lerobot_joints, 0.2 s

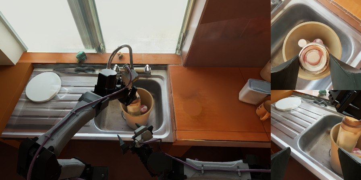R joints 84 45 17 30 48 1, 151 22 219, 80 59 2, 59 -80 -3, 87. L joints -25 79 62 -17 22 13, 337 15 212, 55 -66 -51, -76 -65 1, 51. Camera -81 -29 872, 55 4 -83, 4 -100 -2
{"right_j1.pos": 84.2, "right_j2.pos": 45.0, "right_j3.pos": 16.5, "right_j4.pos": 29.9, "right_j5.pos": 48.0, "right_j6.pos": 0.6, "right_grip.pos": 99, "left_j1.pos": -24.9, "left_j2.pos": 78.7, "left_j3.pos": 61.6, "left_j4.pos": -16.5, "left_j5.pos": 21.7, "left_j6.pos": 13.1, "left_grip.pos": 58}

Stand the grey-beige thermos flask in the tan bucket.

{"right_j1.pos": 84.2, "right_j2.pos": 45.0, "right_j3.pos": 16.5, "right_j4.pos": 29.9, "right_j5.pos": 48.0, "right_j6.pos": 0.6, "right_grip.pos": 100, "left_j1.pos": -25.4, "left_j2.pos": 79.3, "left_j3.pos": 55.2, "left_j4.pos": -9.1, "left_j5.pos": 22.0, "left_j6.pos": 13.2, "left_grip.pos": 12}
